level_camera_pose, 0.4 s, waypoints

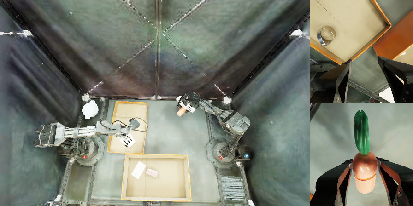R 220 1061 465, 0 100 -1, 71 -1 -70, 39. L -175 939 209, 2 100 -1, 72 -2 -69, 46. Camera 1136, 0 90 45, 100 -1 0
R555765366500600499571499430039 L456735302502600499572498431046

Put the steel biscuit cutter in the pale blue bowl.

R555763366500600499573499431028 L436746325501600500593499464046
